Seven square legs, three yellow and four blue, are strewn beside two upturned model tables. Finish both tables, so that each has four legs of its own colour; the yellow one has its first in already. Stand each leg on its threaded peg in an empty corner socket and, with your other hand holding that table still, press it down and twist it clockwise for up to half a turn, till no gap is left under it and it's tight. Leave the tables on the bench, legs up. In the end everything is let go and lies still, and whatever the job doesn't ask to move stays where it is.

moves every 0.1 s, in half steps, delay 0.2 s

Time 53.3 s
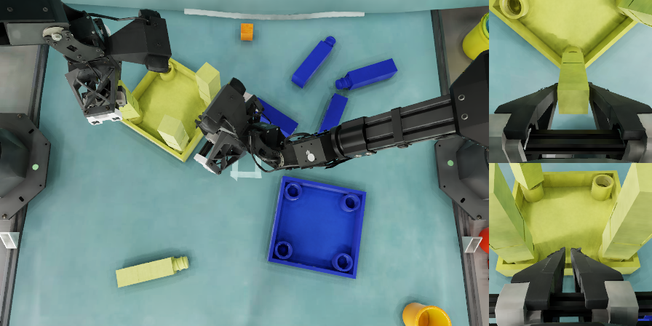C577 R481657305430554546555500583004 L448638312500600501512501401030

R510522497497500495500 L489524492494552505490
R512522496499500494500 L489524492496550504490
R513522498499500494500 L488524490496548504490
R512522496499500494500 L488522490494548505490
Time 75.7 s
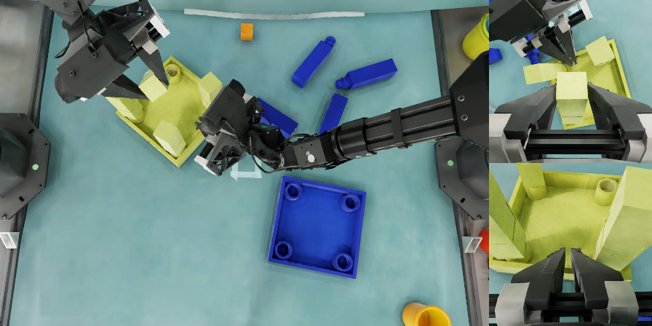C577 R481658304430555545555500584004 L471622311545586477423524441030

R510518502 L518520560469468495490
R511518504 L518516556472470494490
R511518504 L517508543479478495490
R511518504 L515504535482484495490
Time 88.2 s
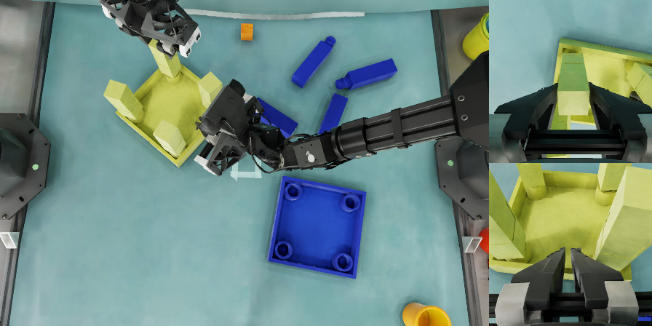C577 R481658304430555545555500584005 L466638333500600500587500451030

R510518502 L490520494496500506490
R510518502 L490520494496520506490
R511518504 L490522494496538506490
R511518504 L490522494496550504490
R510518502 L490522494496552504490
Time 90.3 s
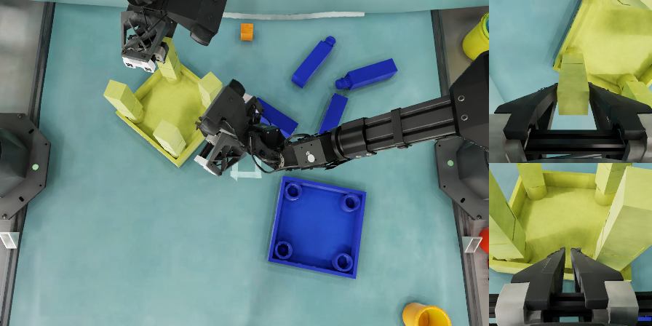C577 R481658304430555545555500584005 L467640334500600500464500407030

R510520502 L491520491496534504490
R510518502 L490520489496514506490
R511518504 L491520491496506506490
R511518504 L491520491496504506490
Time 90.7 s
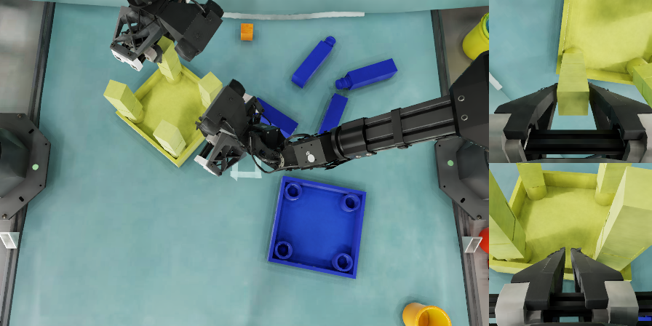C577 R481658304430555545555500584005 L467640334501600500449500414030

R510518502 L491520491496504506490
R511518504 L490520489496504506490
R511518504 L490522489495504507490
R510518502 L490520489496504506490
R510518502 L490522489496504506490
R510518502 L490520489496504506490
R510518502 L491518491496504504490
R510518502 L491520491496504506490
R510520502 L491520491496504506490
R510518502 L491520491496504506490
R510516502 L492520493496514504490
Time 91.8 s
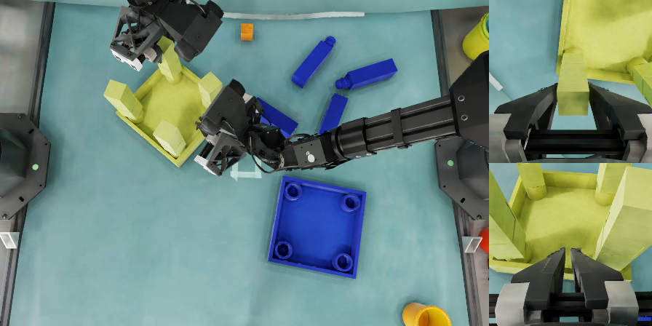C577 R481658304430555545555500584005 L467640334500600500447501415030

R510520502 L491522495496526504490
R510518502 L491522495496546504490
R511518504 L491520495496558504490
R511518504 L490520494496564504490
R511518504 L492520493496566504490
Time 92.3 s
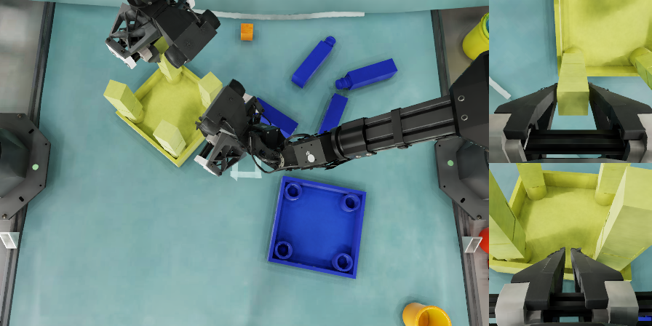C577 R481658304430555545555500584005 L467640334501600500428501430030

R511518504 L490520494496542506490
R511518504 L488520495496522506490
R510520502 L489520492496512506490
R510518502 L488520493496510506490
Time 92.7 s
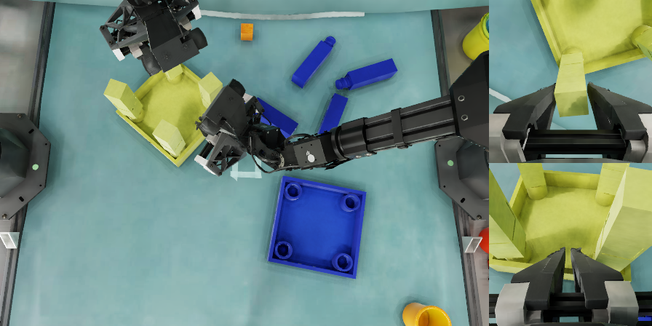C577 R481658304430555545555500584005 L468640334501600500414501449032

R510520502 L488520493496510506490
R510518502 L489518492496510506490
R510516502 L489518492496510506490
R510518502 L488518495496510506490
R510518502 L488520493496510506490
R510518502 L488520493496510506490
R510518502 L488520493495510507490
R510518502 L488520493497510508490
R510518502 L488520493497510508490
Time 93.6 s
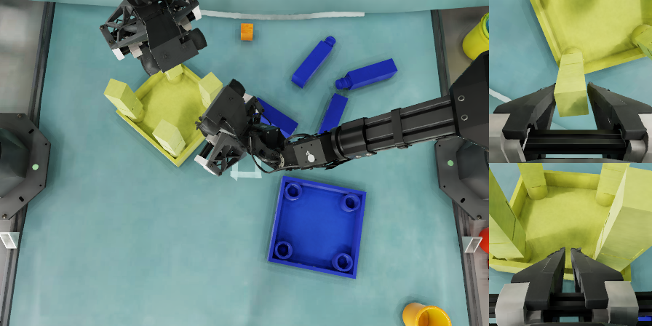C577 R481658304430555545555500584005 L468640334502600500414501449032

R510516502 L494508496497508508518
R510520502 L498498501497508508518
R510516502 L500496500496488506512
R510518502 L503494501498468501500
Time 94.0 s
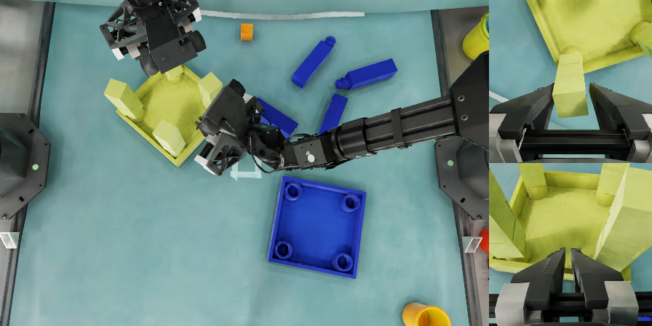C577 R481658304430555545555500584005 L467641334498600499413498451047

R510518502 L504498498498474501484
R511518504 L504498498498490501492
R510516502 L502500499498498501484
R510518502 L502498499497500499484
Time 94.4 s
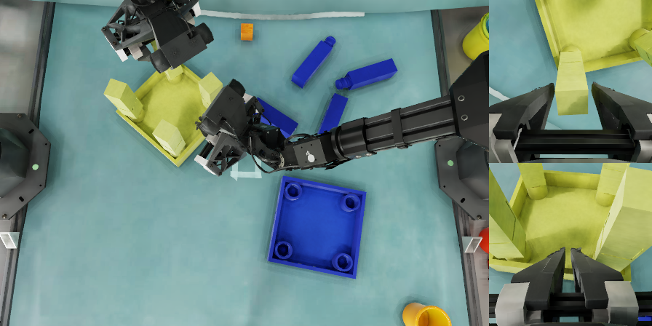C577 R481658304430555545555500584005 L467640334498600499419498441035

R510518502 L503498496497500499484
R511520504 L501500497498500501484
R510518502 L501500497498500501492
R510518502 L501500497498500501492
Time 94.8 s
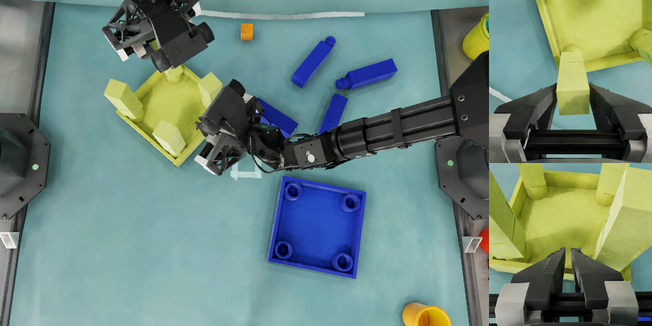C577 R481658304430555545555500584005 L467640334498600499419497441031

R510518502 L501500497500476500492
R510518502 L502500499500452500490
R510518502 L499504498502462499490
R510518502 L496510496500484500490
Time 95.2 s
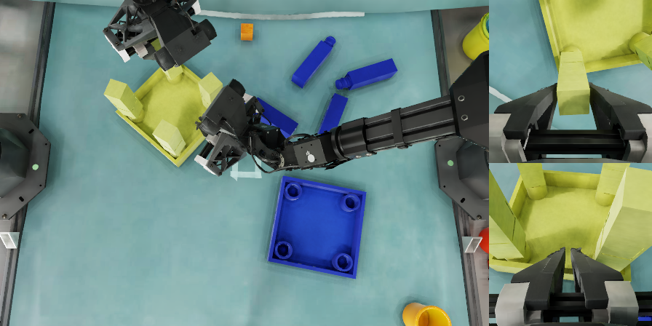C577 R481658304430555546555500584005 L467640334498600498430497428031

R510516502 L495514494
R510518502 L493516495
R510518502 L493516495
R510516502 L493516495
